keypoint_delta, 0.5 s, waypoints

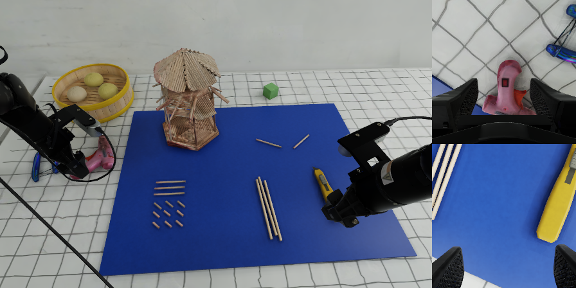R 220 418 230, -15 95 27, 88 0 48, 59. L -323 486 369, 13 99 9, -75 3 66, 63. Camera 535, 0 75 66, 100 0 0

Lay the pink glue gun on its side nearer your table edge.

R500500500496500498504500502 L498529500501499501494501507
